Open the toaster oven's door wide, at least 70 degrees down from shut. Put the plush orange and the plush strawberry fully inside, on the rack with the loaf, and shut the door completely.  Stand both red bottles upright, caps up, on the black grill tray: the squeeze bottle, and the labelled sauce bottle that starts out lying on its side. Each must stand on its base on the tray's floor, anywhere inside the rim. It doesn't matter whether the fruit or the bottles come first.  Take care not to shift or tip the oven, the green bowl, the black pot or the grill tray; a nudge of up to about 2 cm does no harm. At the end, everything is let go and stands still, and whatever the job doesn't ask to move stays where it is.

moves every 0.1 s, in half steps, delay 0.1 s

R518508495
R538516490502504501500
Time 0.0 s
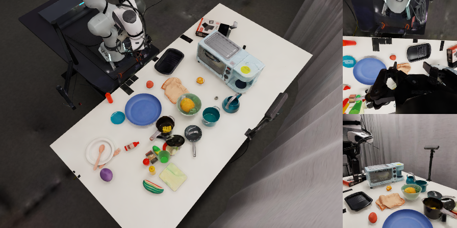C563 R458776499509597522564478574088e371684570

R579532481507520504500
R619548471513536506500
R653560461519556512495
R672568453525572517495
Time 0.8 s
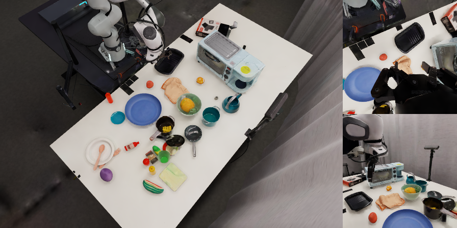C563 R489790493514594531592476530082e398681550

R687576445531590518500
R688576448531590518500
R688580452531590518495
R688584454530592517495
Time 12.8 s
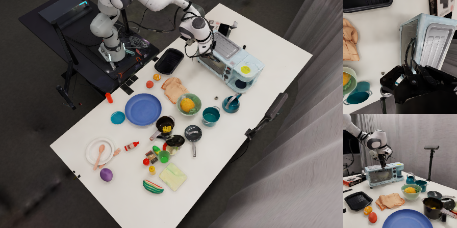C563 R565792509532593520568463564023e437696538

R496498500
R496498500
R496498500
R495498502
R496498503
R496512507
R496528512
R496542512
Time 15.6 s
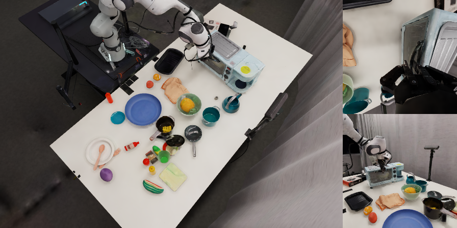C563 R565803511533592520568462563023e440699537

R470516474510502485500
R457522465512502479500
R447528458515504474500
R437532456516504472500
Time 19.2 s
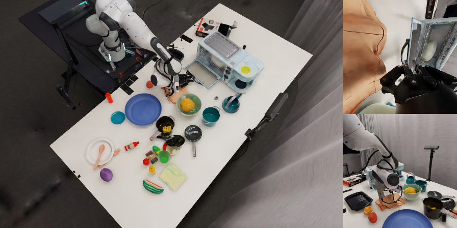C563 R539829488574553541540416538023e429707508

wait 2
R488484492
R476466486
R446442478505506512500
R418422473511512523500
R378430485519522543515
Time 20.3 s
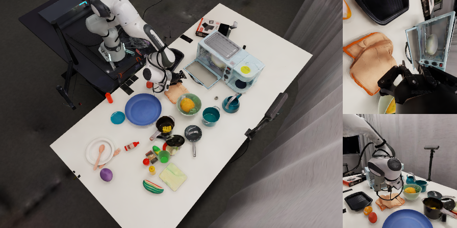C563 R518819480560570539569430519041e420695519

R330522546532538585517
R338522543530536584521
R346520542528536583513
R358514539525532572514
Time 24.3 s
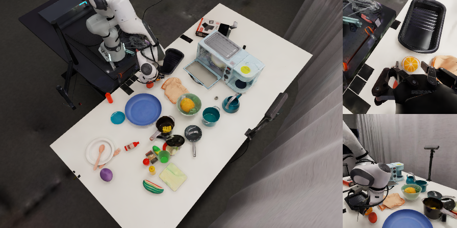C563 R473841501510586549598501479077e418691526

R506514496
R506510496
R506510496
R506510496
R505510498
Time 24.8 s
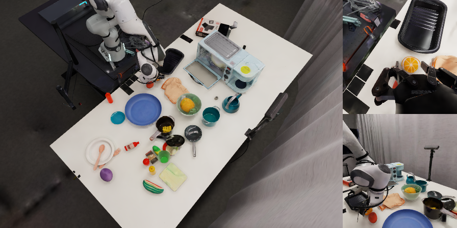C563 R474841501510586549598501479077e418691525

R505508498
R504506497
R504502495
R504500495
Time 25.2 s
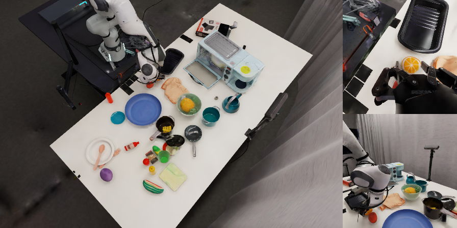C563 R474843501510587549598501479077e419692524

R504498495
hold
hold
hold
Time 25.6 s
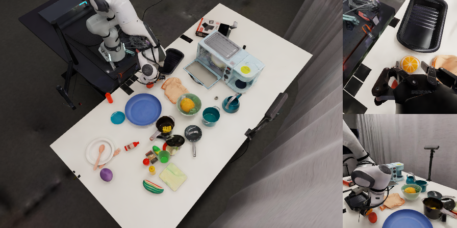C563 R474843500510587549598500479077e419692524

hold
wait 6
R497500501500500500460
R497498501500500500460
R497498501500500500460
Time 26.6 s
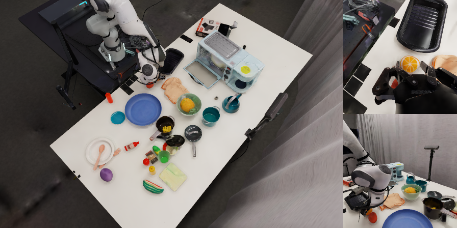C563 R474843500510587549598500479074e419692524

R497498501500500500460
R497498501500500500460
R497500501500500500460
R496478494500500500460
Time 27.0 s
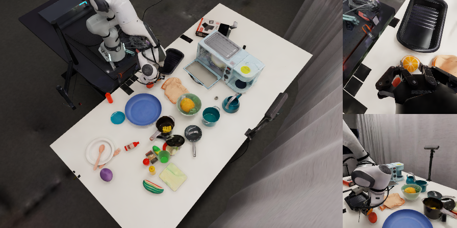C563 R474843500510587549598500479052e419692524

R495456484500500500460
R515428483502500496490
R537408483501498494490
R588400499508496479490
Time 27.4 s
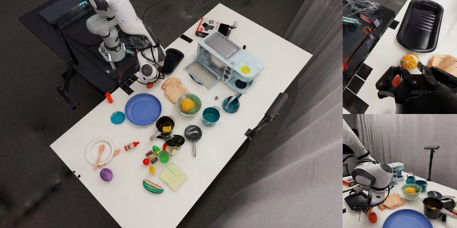C563 R475838499511586550598500479047e418691525

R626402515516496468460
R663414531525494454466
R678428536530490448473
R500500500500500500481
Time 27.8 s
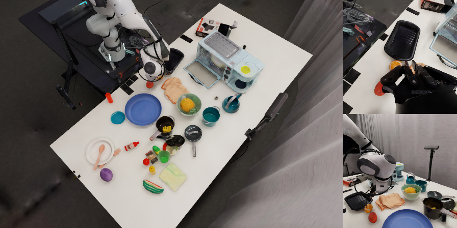C563 R490825501522580556597488479019e417689528

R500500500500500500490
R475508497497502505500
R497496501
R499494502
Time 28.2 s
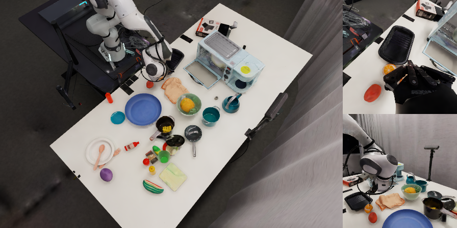C563 R496822503527575560596482480000e418690527

R499494502
R486492497494508504518
R470492494491514509518
R446492487483534521539
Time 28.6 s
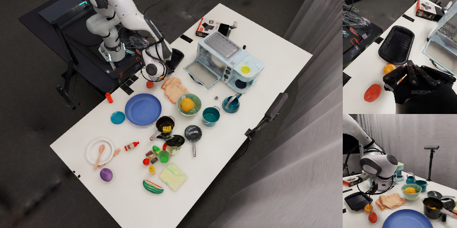C563 R496822503527575560596482479007e417690528

R427494482476552531531
R410494480471566537540
R401490483466570541537
R404490486469564540538
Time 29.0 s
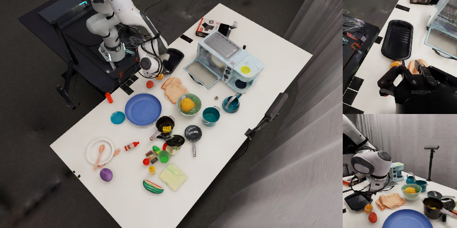C563 R489822499529583547590492458043e412686534

R411490490471556537530
R430498492476540526521
R445508495482528518511
R466522501488516512500
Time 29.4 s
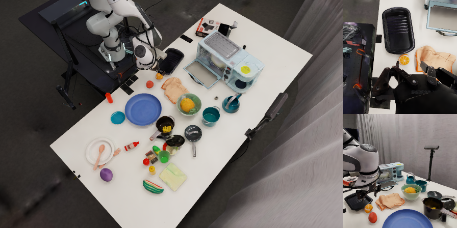C563 R479821498526591531578499438074e405682544

R481532502491510509500
R490528502492504507500
R496522500493504505500
R499516497494502504500
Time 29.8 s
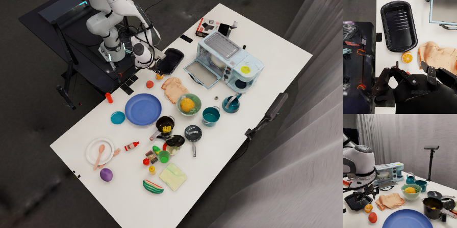C563 R475824498524593527575500433076e404682546

R500512496494502504500
R500510496494502504500
R500510496495502502500
R499510497
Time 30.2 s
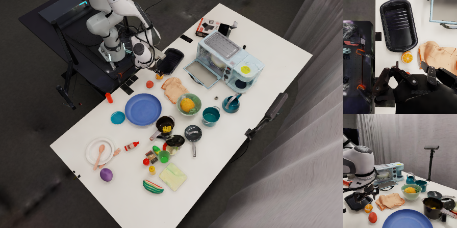C563 R475824498524594526574499433076e404682546

R498508499
R498504499
hold
hold
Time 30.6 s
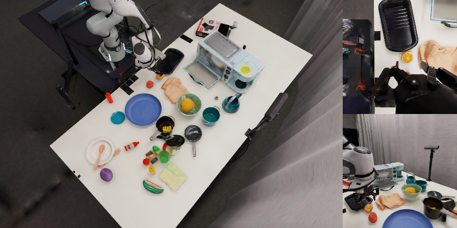C563 R475826498524594524574499433076e405682545

hold
R501516503501500503500
R502534505
R508560511
R514578516504500502500
R519580520
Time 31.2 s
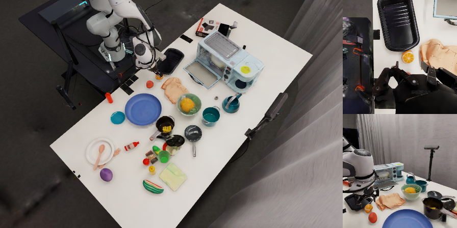C563 R475830499522595524574500432076e408683543

R521574517
R522558509
R523544503
R521526497503498495500
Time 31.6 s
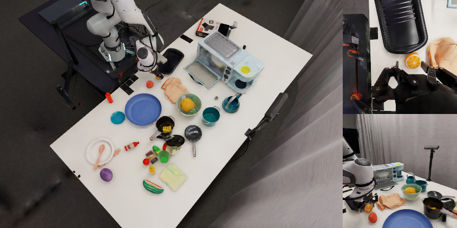C563 R476840502520595525573502432076e415686537

R521512494501498494500
R517504493501498494500
R517500493
R514498494
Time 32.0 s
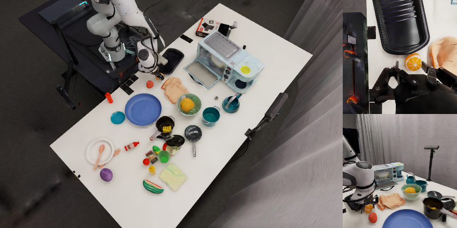C563 R477843503521595525573502432076e417687534

R513498495
R511500496
R508502497
R504502500
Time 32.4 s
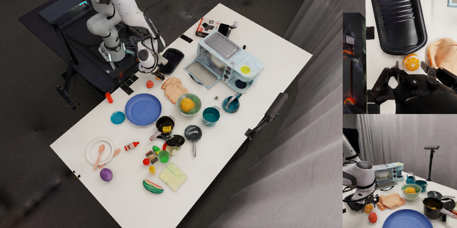C563 R478842502522594525574501432076e417687534

hold
hold
hold
hold
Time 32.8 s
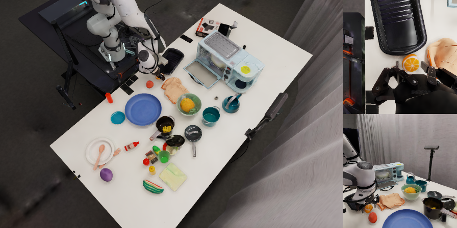C563 R479843502523594525574500433076e418688533

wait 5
R499498502500500500460
R499496502500500500460
R499496502500500500460
R499496502500500500460
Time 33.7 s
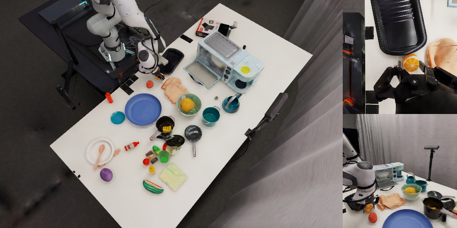C563 R479843502523594525574500433059e418688533

R499496502500500500460
R499496502500500500460
R499496502500500500460
R499498502500500500460
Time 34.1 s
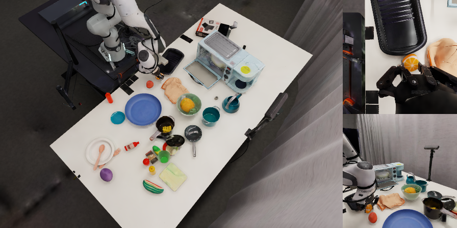C563 R479843502523594526574500433046e418688533

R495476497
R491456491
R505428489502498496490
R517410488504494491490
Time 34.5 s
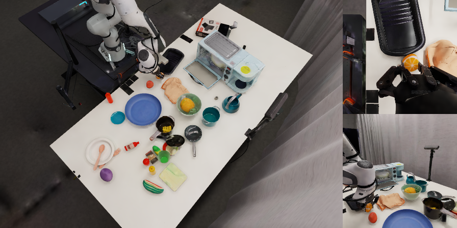C563 R479841502523594526574500433046e417687534

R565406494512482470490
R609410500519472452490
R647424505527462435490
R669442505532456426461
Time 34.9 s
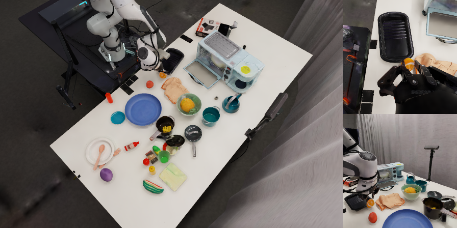C563 R490826504535587536580492440035e412684539

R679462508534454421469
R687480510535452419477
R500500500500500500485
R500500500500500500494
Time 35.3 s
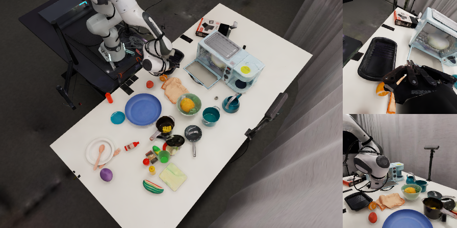C563 R514814509553562558584469456003e417688532

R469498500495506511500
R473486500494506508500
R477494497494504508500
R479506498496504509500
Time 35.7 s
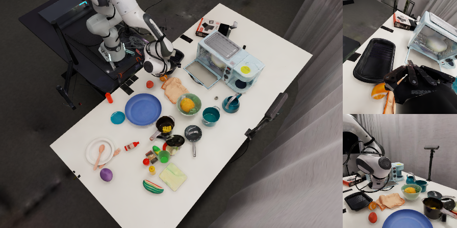C563 R514813509553561558584469456000e418689530

R480514499496504509500
R481518497497504510500
R484516497496502507500
R490510497497502505500
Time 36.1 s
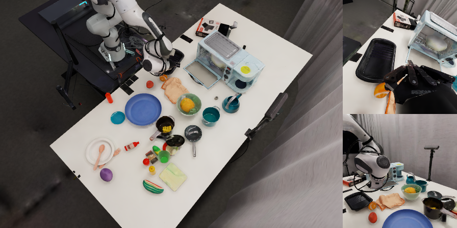C563 R512813509553563557584470455000e417688532

R495504497
hold
hold
hold
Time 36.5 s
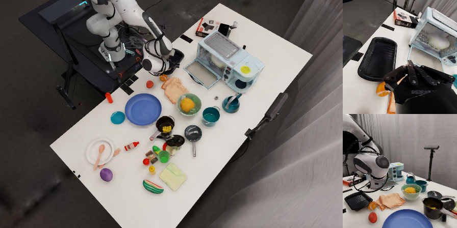C563 R511814509552564556584471455000e417688532

hold
hold
hold
R478498489496496505518
R459496480488492510518
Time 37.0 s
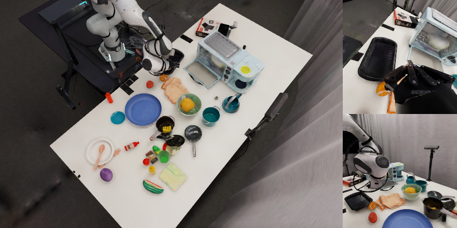C563 R511814509552565556585471455002e416687532

R426492464471482523540
R403486452456474534533
R393484450444470542540
R394486452437470547539
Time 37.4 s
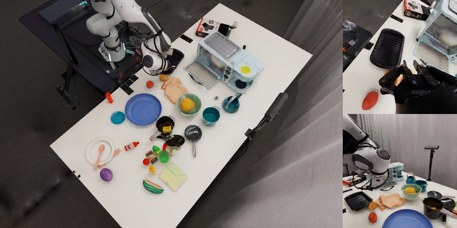C563 R501815503537579550592477469034e413686536

R406500465437472547535
R418514475439474546526
R443538490453480537517
R461558498463484531508
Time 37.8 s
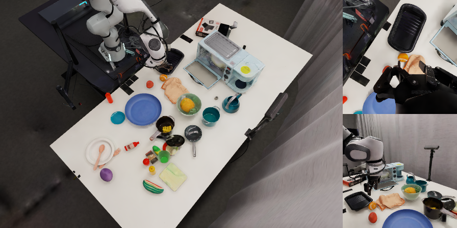C563 R486815496508597524599495488070e408682544

R478564505480490519500
R488566505491494509500
R498550504
R502536501
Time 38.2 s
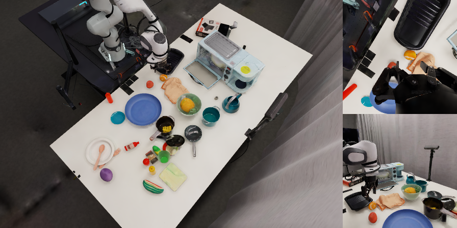C563 R482820496498599511600503493074e408682545

R504522500
R505516498
R505512498
R504512500
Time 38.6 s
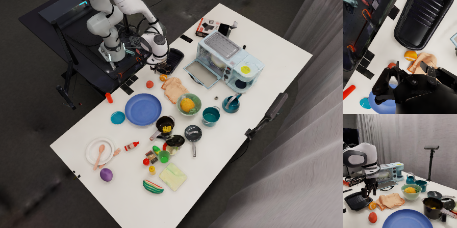C563 R482823496497599511600503493074e410683544

R504512500
R505510498
R506506496
R504500495
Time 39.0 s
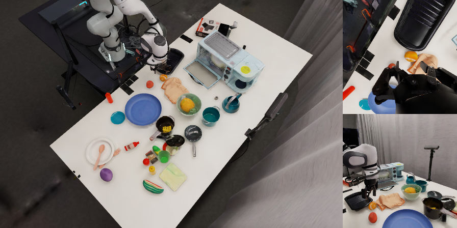C563 R482825497497599512600504494074e410683543

R504498495
R502496496
hold
hold
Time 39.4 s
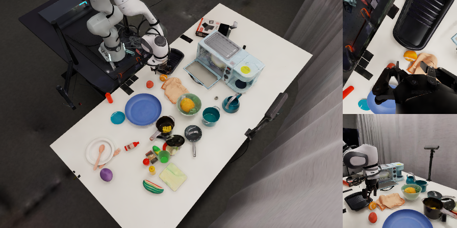C563 R483825496497599512600504493074e411684542

hold
R496500503
R496500503
R496500503
R496500503
R496500503
R496500503
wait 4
R506514505502498496500
R513530509505496494500
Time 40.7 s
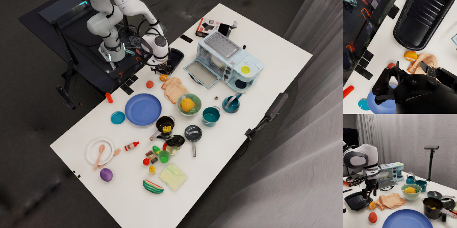C563 R482825496497599512600504494074e411684542

R516550512505496494500
R520568514504498491500
R521570512504500493500
R516566512504502493500
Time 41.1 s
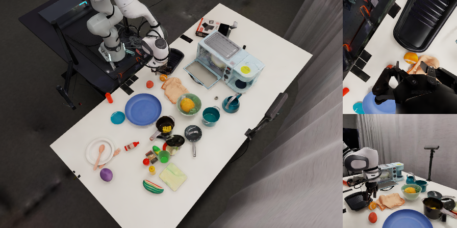C563 R483829497497599513600504497074e413685539

R513552509501502494500
R514540507501504494500
R513524504501504494500
R513512502498504495500
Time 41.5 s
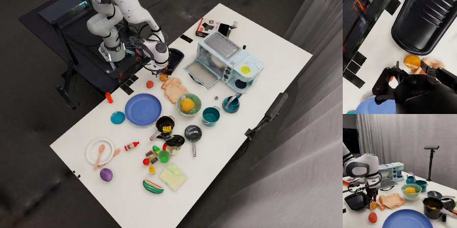C563 R483838499497599515600503498074e418688535

R503506499498504495500
R492504498498504495500
R480504499498504495500
R471504499498504495500
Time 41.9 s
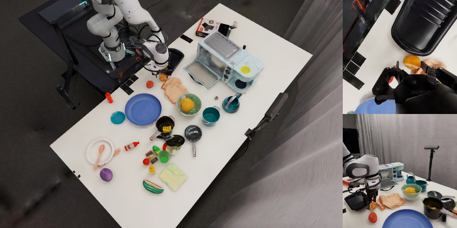C563 R483839499497599515600503498074e419688534

R467502499499504493500
R465500498499504493500
R465496498499504493500
R463494498496504494500
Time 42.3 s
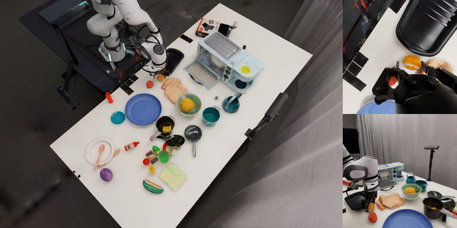C563 R479841499497599516600503498074e418688534

R474490498496504494500
R483490498496504494500
R492490498496504494500
R495490497496504494500
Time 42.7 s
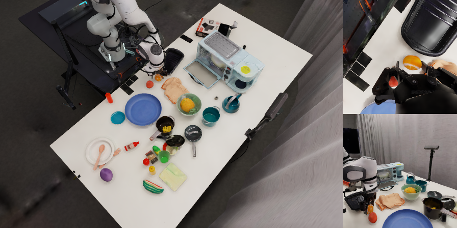C563 R475841499497599516600504499074e417687534

R495492497496504494500
R496492498496504494500
R496492498498504495500
R497494501
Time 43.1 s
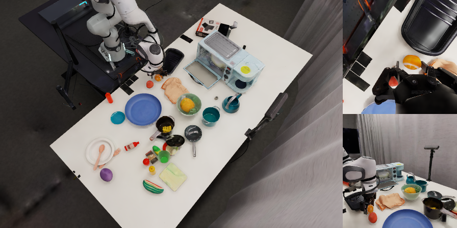C563 R475841499498599515600502498074e416687535

R499496502
hold
R503500504
R504502502
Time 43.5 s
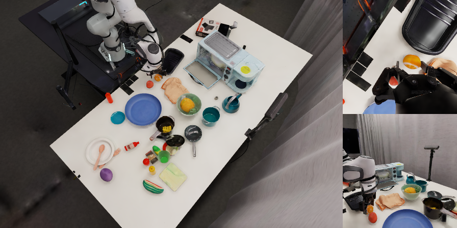C563 R474840499500599514600501496074e415686536

hold
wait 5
R495502497
R487502498
R483502498
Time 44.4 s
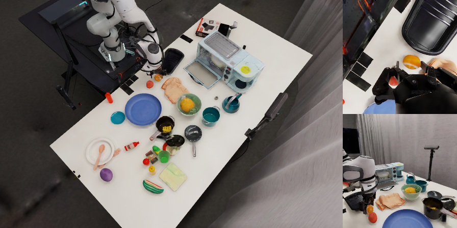C563 R474840499500599514600500496074e415686536

R478502500
R482500500
R487498500
R500474500500500500510
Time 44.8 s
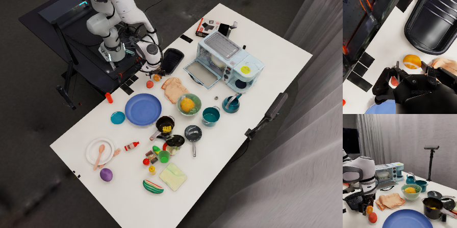C563 R472840499500599515600501496074e415686536

R511452501498500499510
R517432502500488500505
R522418504500476500500
R518430504501450503491
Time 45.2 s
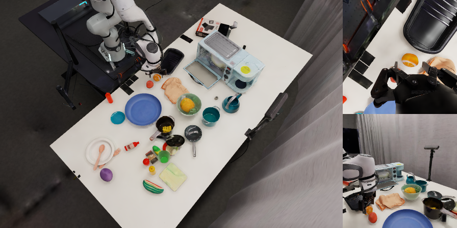C563 R473837498501599514600500497083e413685538

R512448504501428503493
R503470504500410504489
R496486503500402504494
R496494500500400504490
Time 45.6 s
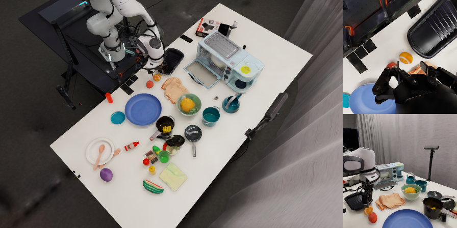C563 R476829498498599514597498526073e410683543

R496496500499398506494
R498496499499398506495
R501496498499398506500
R502498496499408506500
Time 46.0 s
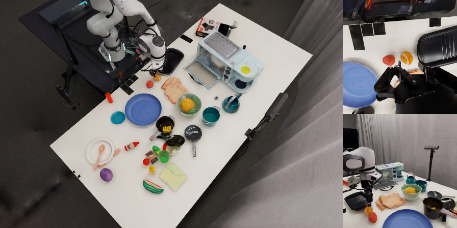C563 R475829499492599509567499574062e410683543

R502498496499416506500
R500498496499436506500
R500498496499452506500
R500498496499470506500
